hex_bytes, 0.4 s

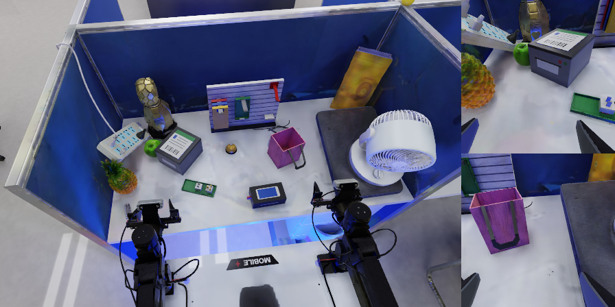R 349 806 414, -13 21 97, 99 6 12, 88. L -255 812 342, -14 25 96, 99 8 12, 88. Camera 939, 0 83 56, 100 0 0

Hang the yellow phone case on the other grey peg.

87A74A96A5906C696E9D28D09809A380281F7F4155
